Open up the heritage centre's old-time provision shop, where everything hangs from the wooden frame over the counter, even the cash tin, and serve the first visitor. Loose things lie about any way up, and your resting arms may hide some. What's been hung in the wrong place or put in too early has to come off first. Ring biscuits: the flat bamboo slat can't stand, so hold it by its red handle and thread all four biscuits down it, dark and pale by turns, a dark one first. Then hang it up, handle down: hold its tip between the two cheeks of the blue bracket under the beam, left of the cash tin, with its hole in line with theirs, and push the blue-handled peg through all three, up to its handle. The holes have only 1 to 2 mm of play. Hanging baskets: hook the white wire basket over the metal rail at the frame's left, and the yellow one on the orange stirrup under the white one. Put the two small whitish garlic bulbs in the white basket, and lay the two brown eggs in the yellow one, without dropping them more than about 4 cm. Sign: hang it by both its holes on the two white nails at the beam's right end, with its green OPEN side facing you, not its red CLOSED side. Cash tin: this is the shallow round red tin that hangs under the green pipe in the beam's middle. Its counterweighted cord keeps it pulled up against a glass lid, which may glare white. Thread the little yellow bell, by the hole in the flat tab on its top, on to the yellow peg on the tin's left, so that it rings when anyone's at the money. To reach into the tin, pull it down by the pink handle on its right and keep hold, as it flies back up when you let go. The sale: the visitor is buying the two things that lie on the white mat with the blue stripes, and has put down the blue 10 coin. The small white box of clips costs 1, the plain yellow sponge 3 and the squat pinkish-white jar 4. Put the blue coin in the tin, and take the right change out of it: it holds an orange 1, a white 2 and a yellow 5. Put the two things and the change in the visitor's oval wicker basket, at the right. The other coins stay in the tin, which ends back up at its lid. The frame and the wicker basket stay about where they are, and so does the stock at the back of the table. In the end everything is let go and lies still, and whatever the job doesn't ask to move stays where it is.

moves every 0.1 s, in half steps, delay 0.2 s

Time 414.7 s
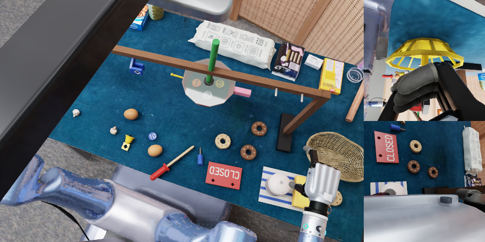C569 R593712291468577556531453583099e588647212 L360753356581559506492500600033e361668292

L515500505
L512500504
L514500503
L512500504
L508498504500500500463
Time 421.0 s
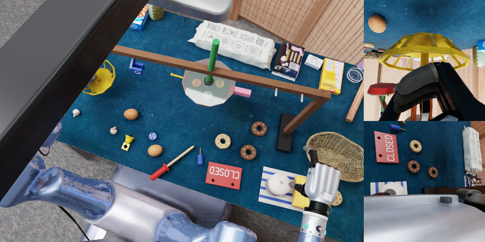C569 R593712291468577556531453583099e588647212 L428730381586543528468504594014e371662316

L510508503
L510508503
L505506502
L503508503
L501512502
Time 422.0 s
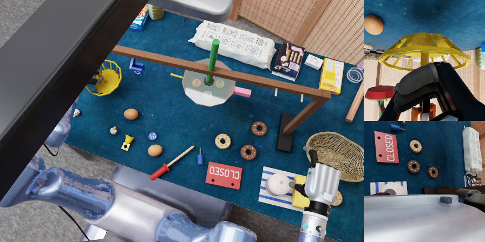C569 R593712291468577556531453583099e588647212 L432734382586542528467504594014e375668318

L500502500500500500505
hold
hold
hold
hold
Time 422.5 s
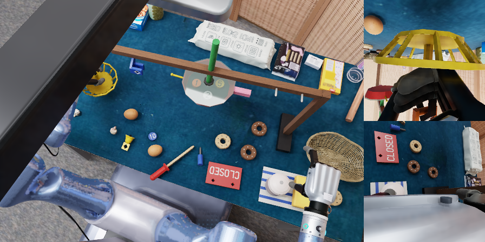C569 R593712291468577556531453583099e588647212 L433734382586542528467504594029e375668318

hold
hold
hold
hold
hold
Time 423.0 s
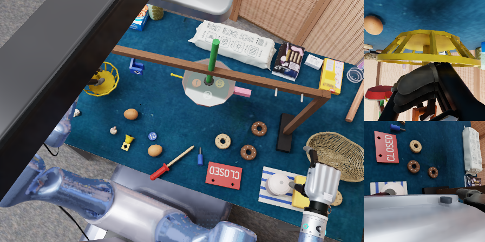C569 R593712291468577556531453583099e588647212 L432734382586542528467504594030e375668318

hold
hold
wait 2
L478476499503502509500
L460452500505502519500
L447468494517494524500
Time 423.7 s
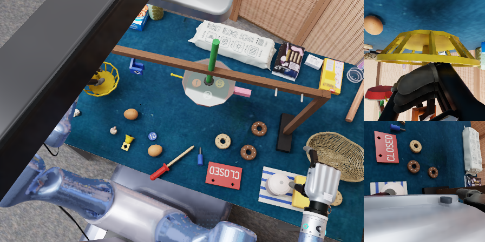C569 R593712291468577556531453583099e588647212 L432734382586542528467504594030e375668318

L451498484525490523500
L452512456521496522500
L455496442518506521500
L473486433507514514540
L489480429499520509540
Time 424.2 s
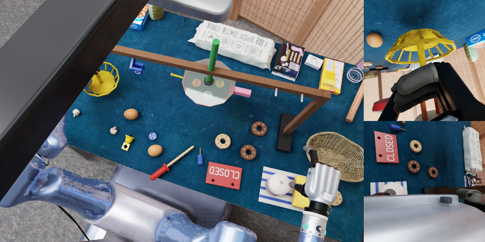C569 R593712291468577556531453583099e588647212 L422728377576553537469480593030e372670314

L496472431498522507528
L496486453498514505514
L499488451498514505507
L503480439501522508500
L502480429499524509500
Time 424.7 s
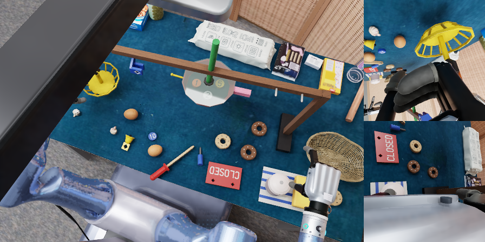C569 R593712291468577556531453583099e588647212 L420722362578558525486476596074e366663308

L497494456498512505500
L502498459498514507500
L513492442503522508500
L510494439502522510500
L513506442502522512500
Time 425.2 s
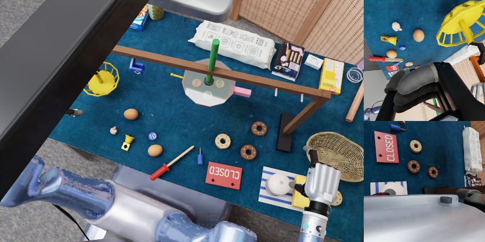C569 R593712291468577556531453583099e588647212 L422718350578561513503475597074e363656304

L526512442506526511500
L523514451503522508500
L525524459503522509500
L536534459506524511500
L538534463505522509500
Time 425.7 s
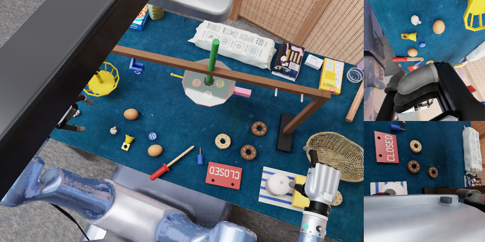C569 R593712291468577556531453583099e588647212 L429719334574567498528472592074e361657300

L539538473505522509500
L546546479506524511500
L547548483504524511500
L547548489502526510500
L549550495500530511500
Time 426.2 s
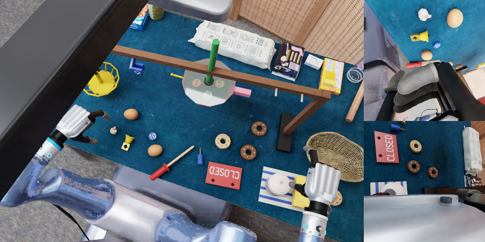C569 R593712291468577556531453583099e588647212 L440729326566574486549471582074e364665303

L540538498500524511500
L543532501498526511500
L554536502495532515500
L537520502497522510500
L539516501499520509500
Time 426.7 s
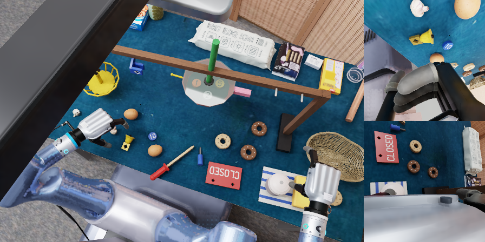C569 R593712291468577556531453583099e588647212 L452740325553580470570479568074e370667313

L554526502497526514500
L547516500497522510500
L548514497499522509500
L552524498500524513500
L556520497502524510500
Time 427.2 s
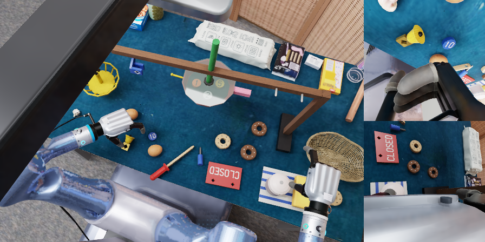C569 R593712291468577556531453583099e588647212 L463746325537583459584488553074e380664324

L544516499501518508500
L534514500501514508500
L530510500500510506500
L523508500499508504500
L519506499501508504500
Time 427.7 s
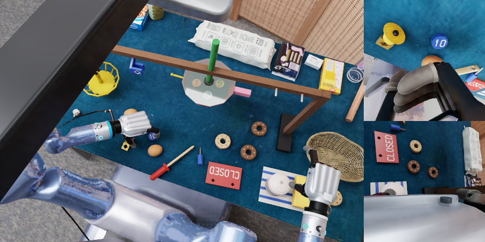C569 R593712291468577556531453583099e588647212 L474751324523586454592496538074e391663332

L515506501501506504500
L513504502501506502500
L513504502501504502500
L513506502501504504500
L513504500499504503500
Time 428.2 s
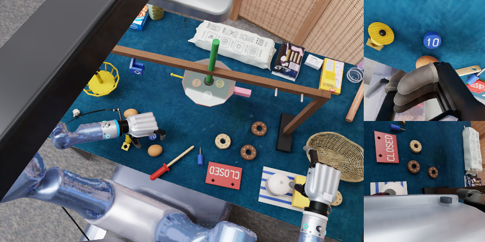C569 R593712291468577556531453583099e588647212 L477752324518586453594498533074e395663335

L507500502
hold
hold
hold
L504514492
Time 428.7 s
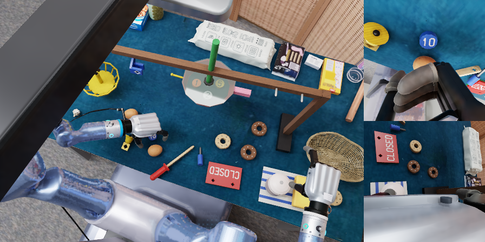C569 R593712291468577556531453583099e588647212 L479753324515587452595500531074e398663336

L505526485
L505528483
L500516494
L500512494
L500514494
L501514491
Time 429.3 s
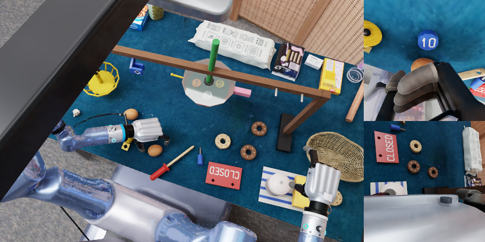C569 R593712291468577556531453583099e588647212 L481758321515587452595500530074e399668335

L501512496
L500512494
L500512494
L502512493
L501508497500500500460
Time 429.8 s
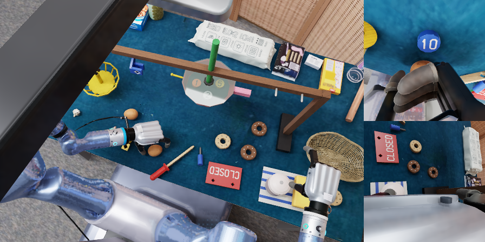C569 R593712291468577556531453583099e588647212 L481761319515587452595500531074e399671334

L498504501500500500460
L498500501500500500460
L497500499500500500460
L497500499500500500460
L498500501500500500460
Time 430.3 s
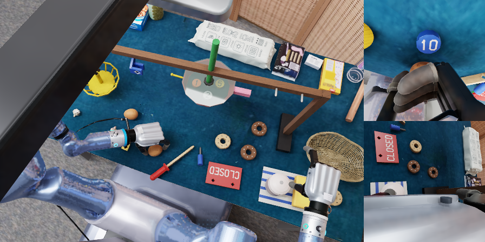C569 R593712291468577556531453583099e588647212 L482762318515587452595500530054e400673333

hold
hold
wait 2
L494458513
L487414524503500501490
L474414522518502498490
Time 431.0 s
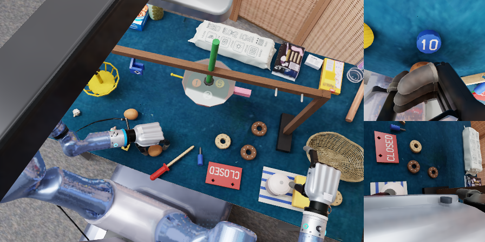C569 R593712291468577556531453583099e588647212 L481762318515586452595500530054e400673333

L458438509529504498490
L446458509532502499490
L447458517533502498490
L450462527532500501490
L453464534532500501490
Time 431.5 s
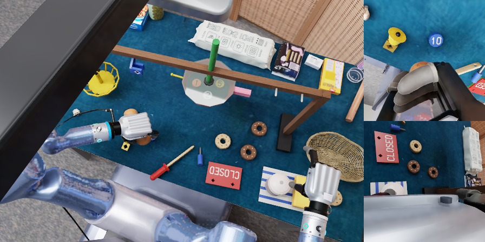C569 R593712291468577556531453583099e588647212 L471744324514595473596493526054e390659332

L457464541534500500490
L457466545534500500490
L473480531522500501490
L469480531520498501490
L459470538528498500490
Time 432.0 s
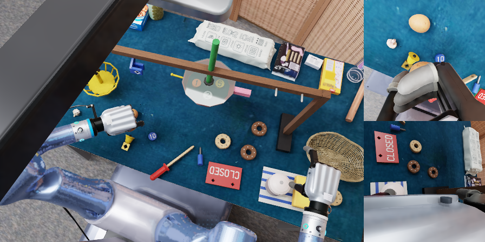C569 R593712291468577556531453583099e588647212 L460735333513599502597487522054e381653327

L462476535523498500490
L461480533522498501490
L454476542528498500490
L461482538523498500490
L464488541525500499490
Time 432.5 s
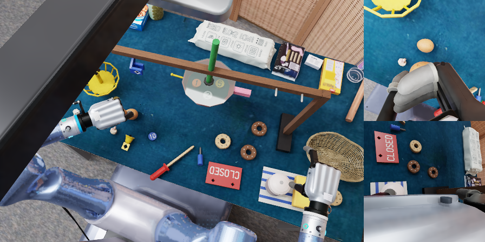C569 R593712291468577556531453583099e588647212 L451729342513597523597483518054e377651324

L459488551530500500490
L466492542523498500490
L473498544523500498490
L474502556527502499490
L473502555525500499490
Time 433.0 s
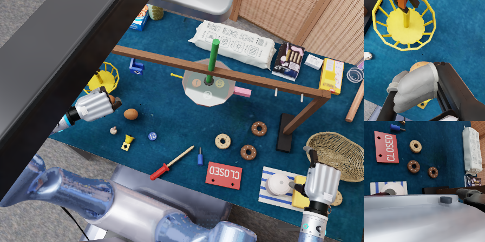C569 R593712291468577556531453583099e588647212 L442727352513589543597479514054e374653321

L479508552523502500490
L483514557523502498490
L483514557523502500490
L490506536515500499490
L498512524506500500490
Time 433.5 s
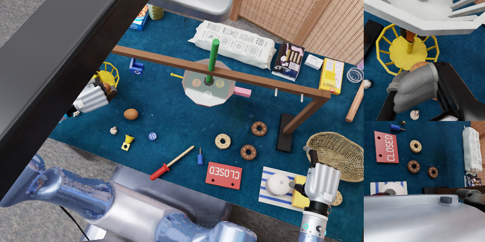C569 R593712291468577556531453583099e588647212 L437729366514579560597476508054e375662321

L506518521
L506518523
L505508515
L505508513
L507510512
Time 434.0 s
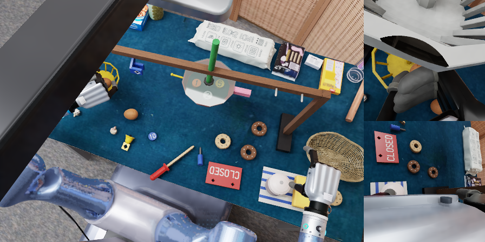C569 R593712291468577556531453583099e588647212 L436733371514576563597476507054e378669321

L507510512
L506508511
L506508511
L504508511
L504506511
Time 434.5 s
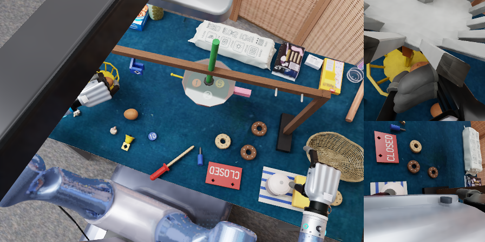C569 R593712291468577556531453583099e588647212 L437736374514576563597476507054e379672321

L503502508502500499521
L503498503502500499521
L503498501501500497515
L504498501499500498505
hold
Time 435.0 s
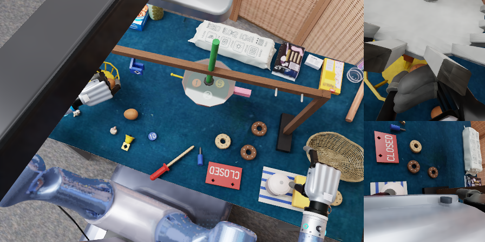C569 R593712291468577556531453583099e588647212 L438737375514576564597476506060e380674321

hold
hold
hold
hold
hold
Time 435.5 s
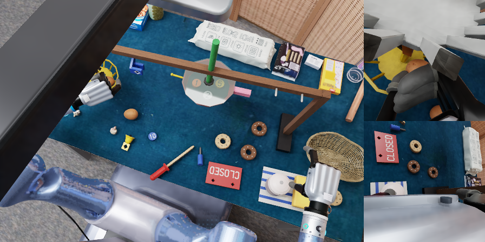C569 R593712291468577556531453583099e588647212 L438737375515576563597476506061e380673321

hold
L499466473500496500500
L498432443
L530446442491486493506
L560474459486476490506
L562486471486480490505
L558484472481478490500
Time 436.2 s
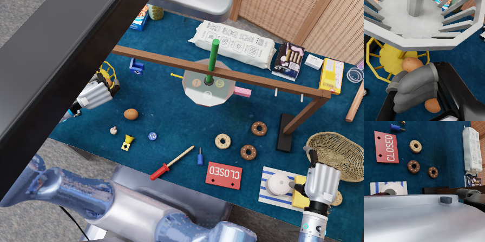C569 R593712291468577556531453583099e588647212 L439728369510574566596476512062e376664321

L559488470477470489500
L555492465471474485500
L538500469467478484500
L515512482467480491500
L509520484467482491500
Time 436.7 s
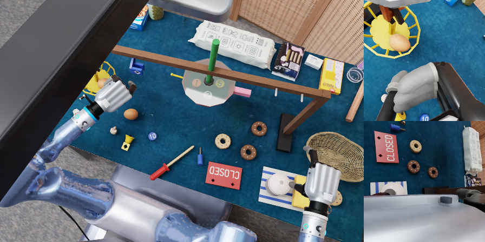C569 R593712291468577556531453583099e588647212 L453725362501585552588474541063e377668320

L504526494469480492500
L509530497471480491500
L513532502473476491500
L517532505475472490500
L524528506481470490500
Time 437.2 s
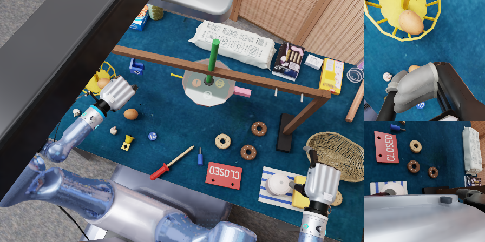C569 R593712291468577556531453583099e588647212 L454733360498597526576485563063e380673320

L526528507484468491500
L524528506486466490500
L520526508488464490500
L517528505490462489500
L513526502492462490500
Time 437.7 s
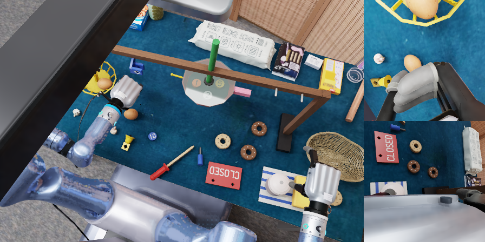C569 R593712291468577556531453583099e588647212 L459741361501600508554492584063e392688320

L506526498493462492500
L501524496492462490500
L495522491494464489500e554522491
L490520489495468491500e546512498
L490514491497478497500
